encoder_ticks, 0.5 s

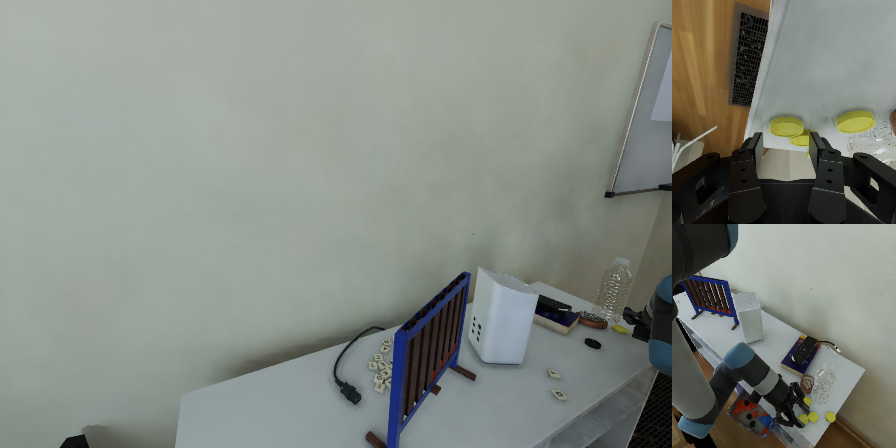R joints -243 -27 122 -229 -95 -175, 369 -476 27, 24 -67 -71, 94 34 0, 41. Camera 111 525 503, 90 -34 -28, -36 -93 0
-715,1737,3433,-560,966,57,41

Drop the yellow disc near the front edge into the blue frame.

-716,1744,3423,-558,966,56,41
